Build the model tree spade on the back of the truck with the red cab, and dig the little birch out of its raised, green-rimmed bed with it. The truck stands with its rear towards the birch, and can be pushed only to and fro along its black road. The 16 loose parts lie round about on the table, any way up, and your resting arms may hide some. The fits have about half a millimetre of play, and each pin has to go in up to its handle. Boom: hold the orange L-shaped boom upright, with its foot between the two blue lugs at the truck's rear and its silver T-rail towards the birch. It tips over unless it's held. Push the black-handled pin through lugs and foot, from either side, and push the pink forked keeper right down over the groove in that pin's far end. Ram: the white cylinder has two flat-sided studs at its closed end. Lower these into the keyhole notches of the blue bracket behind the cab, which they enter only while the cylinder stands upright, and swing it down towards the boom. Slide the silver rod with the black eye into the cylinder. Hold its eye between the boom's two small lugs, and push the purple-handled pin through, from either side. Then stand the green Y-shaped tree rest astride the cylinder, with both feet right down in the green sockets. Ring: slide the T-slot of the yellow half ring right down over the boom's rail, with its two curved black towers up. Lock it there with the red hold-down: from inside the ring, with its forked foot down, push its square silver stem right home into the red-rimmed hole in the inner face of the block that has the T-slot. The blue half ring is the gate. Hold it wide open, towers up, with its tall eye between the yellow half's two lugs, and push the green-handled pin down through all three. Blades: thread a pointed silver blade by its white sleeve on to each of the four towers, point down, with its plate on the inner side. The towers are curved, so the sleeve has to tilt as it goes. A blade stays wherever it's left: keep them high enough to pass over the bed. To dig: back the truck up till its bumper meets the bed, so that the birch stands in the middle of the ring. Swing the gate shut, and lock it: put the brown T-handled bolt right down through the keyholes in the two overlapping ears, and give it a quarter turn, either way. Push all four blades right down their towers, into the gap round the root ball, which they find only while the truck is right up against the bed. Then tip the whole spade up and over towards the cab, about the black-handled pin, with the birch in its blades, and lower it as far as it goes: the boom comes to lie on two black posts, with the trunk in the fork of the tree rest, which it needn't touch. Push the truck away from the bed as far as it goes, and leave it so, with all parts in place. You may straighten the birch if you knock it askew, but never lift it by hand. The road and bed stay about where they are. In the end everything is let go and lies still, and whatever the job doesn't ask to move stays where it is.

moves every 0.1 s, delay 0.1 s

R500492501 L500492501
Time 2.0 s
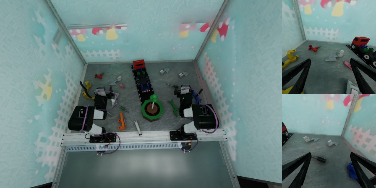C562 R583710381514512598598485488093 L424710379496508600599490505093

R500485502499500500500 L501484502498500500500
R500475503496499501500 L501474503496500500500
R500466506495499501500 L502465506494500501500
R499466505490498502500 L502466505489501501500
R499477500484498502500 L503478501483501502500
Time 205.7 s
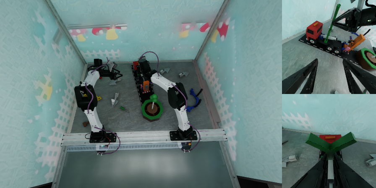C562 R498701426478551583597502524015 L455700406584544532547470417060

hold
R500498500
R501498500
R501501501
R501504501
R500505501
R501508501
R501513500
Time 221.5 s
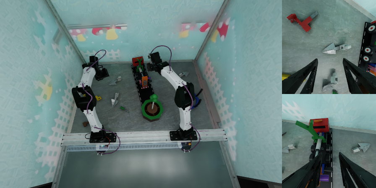C562 R517697422475571565596509527040 L420712406514591538591473531060

R522443493508492507500 L473491493498484509500
R524447489508492507507 L472491493498483510500
R522456483507490507507 L472491491498482510500
R525461477505488507505 L468491491498480511500
R520462484507491506500 L473490492499484510500
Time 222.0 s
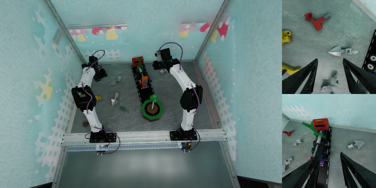C562 R528688416465573559593517533047 L415713404503593536586480546060

R519459483510490507500 L471491491499483510500
R517462479510489508500 L470491490500482511500
R521465472509487509500 L467491489499479512500
R517463483511490507500 L471491489499483510500
R515464481513489508506 L470492488500482511500
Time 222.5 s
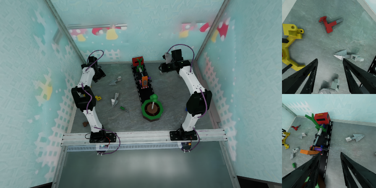C562 R540685406456572553589526538047 L409713403491594533578486560060

R512468476513488508506 L470492486500482511500
R516474468513487509500 L467493485499480513500
R514469480514490508500 L472491488500484511500
R510470478517489508500 L470489488501483512500
R507474476518488509500 L469490486501482513500
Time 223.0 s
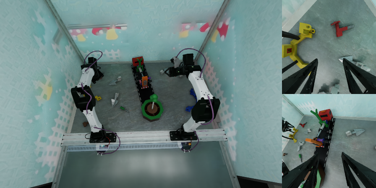C562 R548683395446568550583534544053 L403714401480593529568492572060

R511483468517487509500 L466491484501479514500
R509477481518490507500 L471490486501483513500
R505477482522490507507 L470488487503483513500
R502483479523489507507 L469488486503482514500
R506492471523489508505 L466489485503480515500
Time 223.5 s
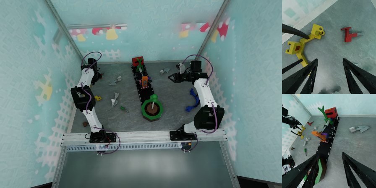C562 R553685382436560547576541551057 L397716398469592524557497582060

R505484483522491506500 L470486489504483514500
R503486486525491504500 L469486489504483515500
R500492485525491504500 L469488487505483515500
R502503477525492504500 L466489485505481516500
R503506478525493503500 L465489484505480517500
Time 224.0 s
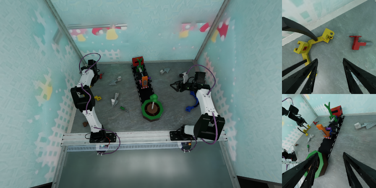C562 R556692370429550548569543557059 L392717394458589519543501590060

R501503484526493501500 L466486486506481517500
R499501489525493500500 L468486488506483516500
R499493497523494499500 L474486489505487514500
R499492500521495498500 L475485490504489513500
R500491503520496497500 L477486491504490513500
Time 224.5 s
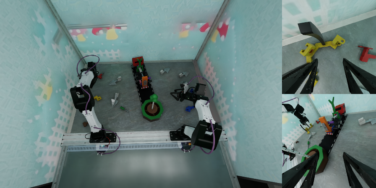C562 R557701361425542551566541563059 L385719391448584514528501596060

R500494501519496497500 L478486491504491512500
R501494502517497497500 L479487491503491512500
R501492503517497497500 L480486491503492511500
R501491504516497497500 L481485492503492511500
R500491504516497497500 L481488492502493511500
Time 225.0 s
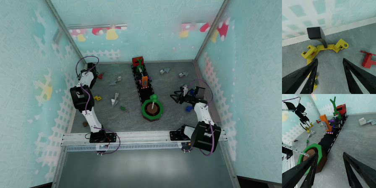C562 R557705359425540553566537566059 L383720391444582513523500597060

R500492505515498497500 L481489491502494510500
R500492505515498497500 L481490492502494510500
R501489506515498497500 L483489492501495510500
R501486507514498497500 L485486494501495510500
R501484508513498497500 L486485494501496509500
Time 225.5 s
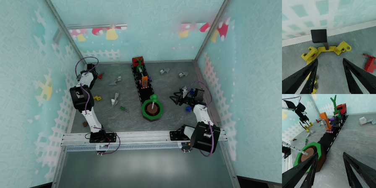C562 R557708358425539553566535567059 L381721390442581512520499598060

R501484507513498497500 L487485494501496509500
R501484507512498498500 L487485494501496509500
R501484507512498498500 L487486493501496509500
R501485507512498498500 L487486493501496508500
R501485507512498498500 L488486493500496508500
R501485507512498498500 L488485493500496508500
R501485507512498498500 L488485493500496508500
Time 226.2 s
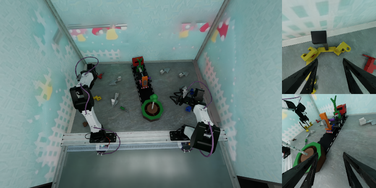C562 R557707358425539554566535567059 L381721390442580513520499598060

R501485507512498498500 L488485493500496508500
R501486507511498498500 L488485493500496508500
R500489506509498498500 L488486493500497508500
R500492504507499498500 L490487494500497507500
R500495503505499498500 L493489495500498505500
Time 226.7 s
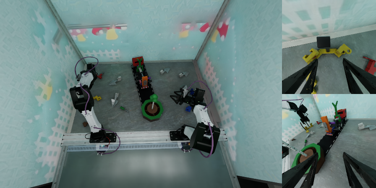C562 R557705359425535555565530570059 L379720389439578512518499598060

R500495503504499498500 L496493496500499503500
R500497502503499499500 L497496497
R500497502 L497496497
R500497503 L497496497
R501497503 L497496497
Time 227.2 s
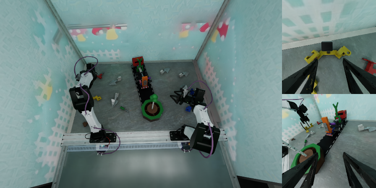C562 R557704359424535556565528571059 L378718389437577512517499599060

R501498503 L497496497
R501498503 L498497497
R501498503 L498498497
R501498503 L498498497
R501498503 L498498497
R501498503 L493507498499499502492
R501498503 L488516499499499502492
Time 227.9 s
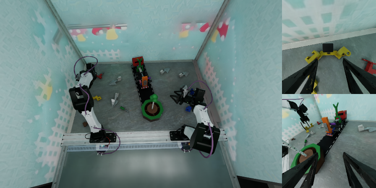C562 R557704359424535556565527571059 L378718389437577512517499599059

R501498502 L484523500498499502480
R500498502 L484527501498500501485
R500498501 L488526504498501501490
R500498501 L490529504497502501500
L492529504496502500500
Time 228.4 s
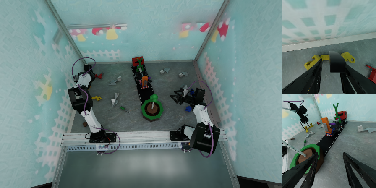C562 R557704359424534556565526571059 L373721388436576511514497599038

L494526504496502500500
L494524503497502500500
L495523503497503500500
L495523503497503500500
L494524503496503500500
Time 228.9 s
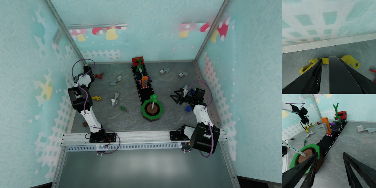C562 R557704359424534556565526571059 L370724389435576511514497599038

L494525504496502499500
L496524503496502499500
L499522502496502499500
L500517503497503499500
L501516503497503499500
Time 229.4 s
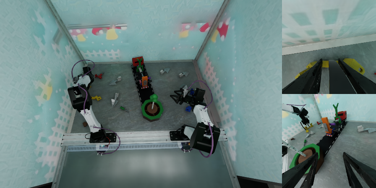C562 R557704359424534556565526571059 L368727389435575511513498599038

L501516502497503499500
L501517501497502499500
L502517501497502499500
L502517501497502499500
L502517500496502499500
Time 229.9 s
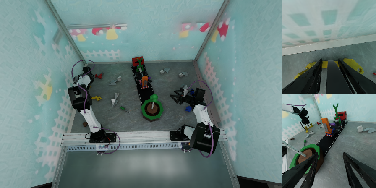C562 R557704360424534556565526572059 L368727389435575511514497599038

L502517500496502499500
L502516500496502499500
L502517500496502499500
L502517500496502499500
L502516500496502499500
L502516500496502499500
L502517500496502499500
L502517500496502499500
L502516500496502499500
L502517500496502499500
L502516500496502499500
L502516500496502499500
L502517500496502499500
L502516500496502499500
L502517500496502499500
L502516500496502499500
L502517500496502499500
L502516500496502499500
L502517500496502499500
L502516500496502499500
L502516500496502499500
L502516501496502499500
L502516500496502499500
L502516500496502499500
L502516500496502499500
L502517500496502499500
L502516501496502499500
L502515501497502499500
L502513501497502499500
L502512501498502499500
L502512501498502499500
L502512501498502499500
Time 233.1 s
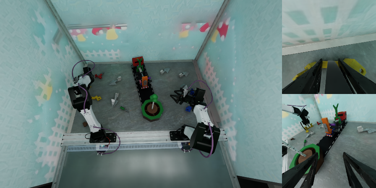C562 R557703360425534556565526572059 L368728389435575511514498599038

L501511501498502499500
L502511501498502499500
L502510501
L502510500
L502510500
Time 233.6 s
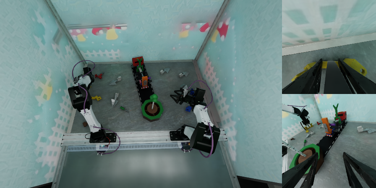C562 R557703360425534556565526572059 L368728389435575511515498599038

L501510500
L502509501
L501508501
L502509501
L501509501
L501508501
L502508501
L502508501
L501508501
L501508501
L502508501
L502508501
L501508501
L502508501
L502508501
L501508501
L501508501
L501508501
L501508501
L501508501498501499462
L502507501498501499462
L501505501499500499478
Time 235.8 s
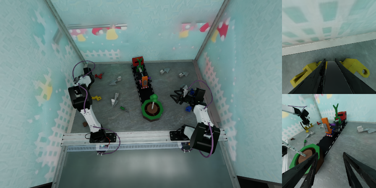C562 R557704360425534556565526572059 L368729389435575511515499599022

L501504500499500499489
L501504500499500499489
L501504500499500499489
L502504500
L502504500
L501504500
L501504500
L501504500
L501504500
L501504500
L501504500
L502491501
L502477502
L509458508499503498490
L517439515499506498490
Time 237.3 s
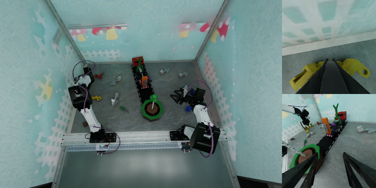C562 R557704360425534556565526572059 L368730390436576510516501599012

L531429523500511498490
L544430526500515498490
L552446519497518498490
L551460512495518498490
L545468508495517498490
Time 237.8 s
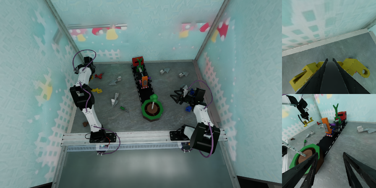C562 R557704360425534556565526572059 L377709400439577518526498596012

L530474504496512499490
L531472506498512499490
L535471507499513500490
L542469509500515499490
L537472507501513500490
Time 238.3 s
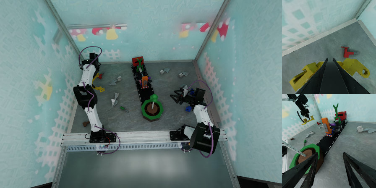C562 R557704360425534556565526572059 L392703403445580524543503590012

L538472506501514499490
L537473504501514500490
L542469505501516499490
L536471505502514500490
L539472504502515499490
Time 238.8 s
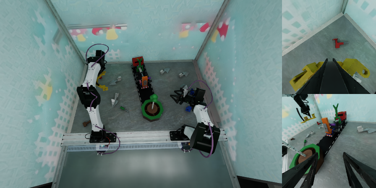C562 R557704360425534556565526572059 L406697407451581532558503582012

L539474501501515499490
L543473501501516499490
L537474501502514499490
L540474500503515499490
L540476497502515499490
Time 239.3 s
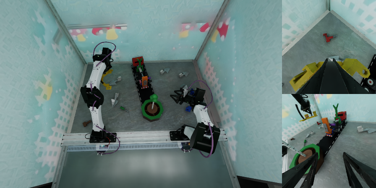C562 R557704360425534556565526572059 L419693408458582538570502572012

L545473497503517499490
L539472498504514499490
L540473497504515499490
L540475495503515499490
L544475494503517499490
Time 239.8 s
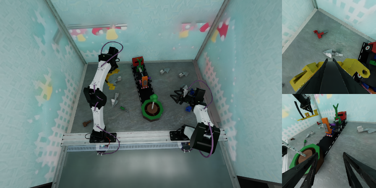C562 R557704360425534556565526572059 L434689408467583544582502558012

L538476495503514499490
L540476494503515499490
L540476492503516499490
L544477490503517499490
L538478490504515499490
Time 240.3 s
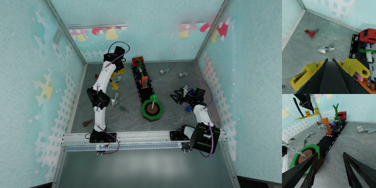C562 R557704360425534556565526572059 L449686407475584549590502543012

L540477490504516498490
L540476489504516498490
L544474488505518498490
L538474489505515497490
L540477487505516498490
